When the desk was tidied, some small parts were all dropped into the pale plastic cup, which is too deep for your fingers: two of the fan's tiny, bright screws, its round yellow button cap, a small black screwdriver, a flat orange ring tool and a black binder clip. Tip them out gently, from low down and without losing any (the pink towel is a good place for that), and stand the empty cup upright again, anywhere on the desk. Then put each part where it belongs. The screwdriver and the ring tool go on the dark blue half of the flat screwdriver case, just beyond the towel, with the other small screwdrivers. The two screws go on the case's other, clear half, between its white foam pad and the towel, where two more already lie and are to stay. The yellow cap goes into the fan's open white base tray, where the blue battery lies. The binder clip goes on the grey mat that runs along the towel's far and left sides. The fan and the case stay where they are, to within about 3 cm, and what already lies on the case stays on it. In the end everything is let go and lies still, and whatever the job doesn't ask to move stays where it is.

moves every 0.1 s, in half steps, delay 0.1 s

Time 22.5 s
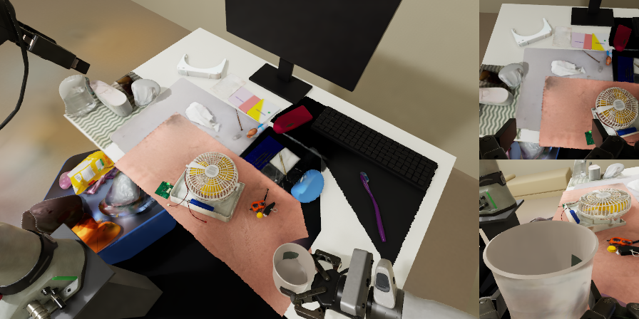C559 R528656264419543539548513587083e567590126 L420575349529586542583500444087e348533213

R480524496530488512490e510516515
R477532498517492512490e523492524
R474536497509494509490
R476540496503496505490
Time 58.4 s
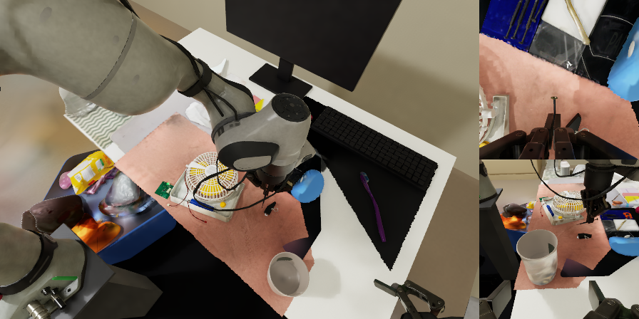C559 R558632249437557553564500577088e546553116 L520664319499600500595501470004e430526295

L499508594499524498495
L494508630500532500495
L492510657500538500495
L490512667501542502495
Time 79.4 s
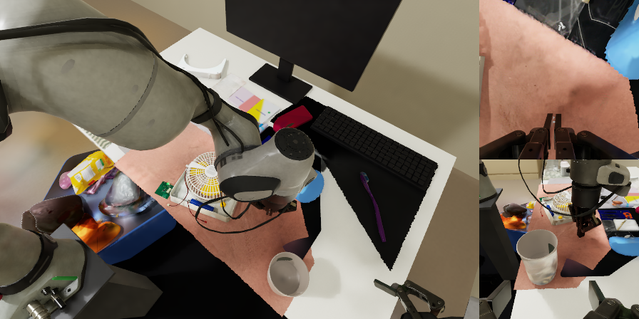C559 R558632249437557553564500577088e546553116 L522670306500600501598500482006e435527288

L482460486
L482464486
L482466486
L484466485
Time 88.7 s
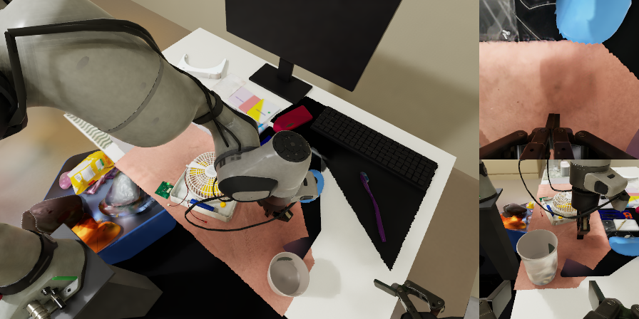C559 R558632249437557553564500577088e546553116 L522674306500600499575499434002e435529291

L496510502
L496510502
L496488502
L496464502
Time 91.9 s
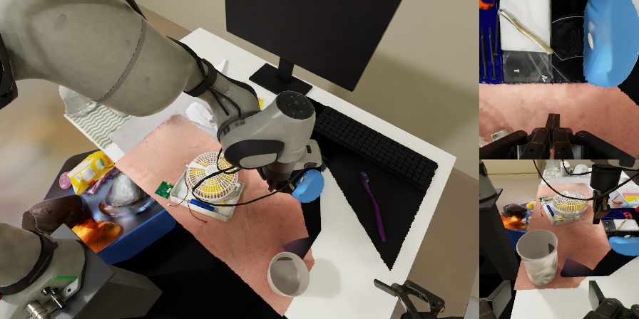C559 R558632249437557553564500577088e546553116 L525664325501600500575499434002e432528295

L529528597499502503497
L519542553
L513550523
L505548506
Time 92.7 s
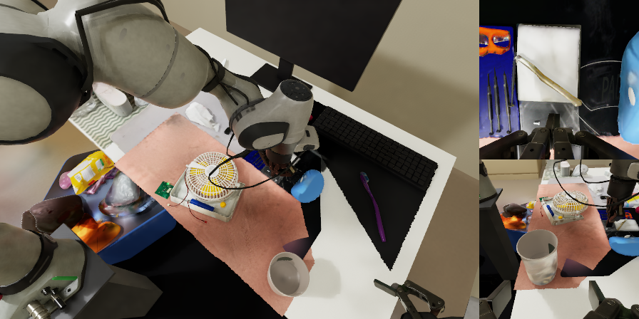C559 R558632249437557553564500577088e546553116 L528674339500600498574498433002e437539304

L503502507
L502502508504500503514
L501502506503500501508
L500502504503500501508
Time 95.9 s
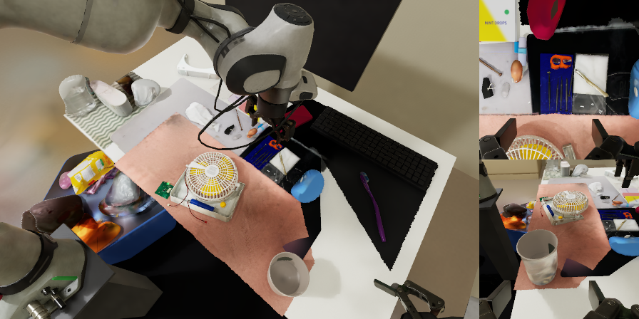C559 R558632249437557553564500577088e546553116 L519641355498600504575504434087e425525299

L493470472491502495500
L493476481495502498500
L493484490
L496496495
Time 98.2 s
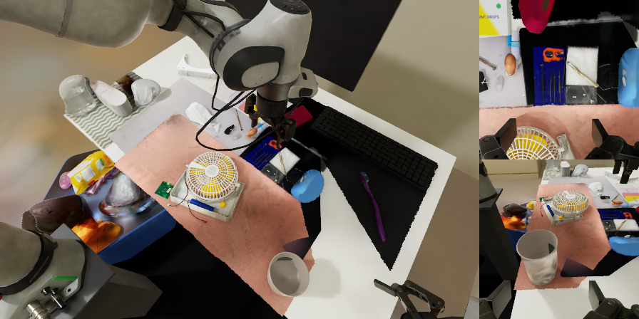C559 R558632249437557553564500577088e546553116 L519638351500600500574500433087e423522298

done
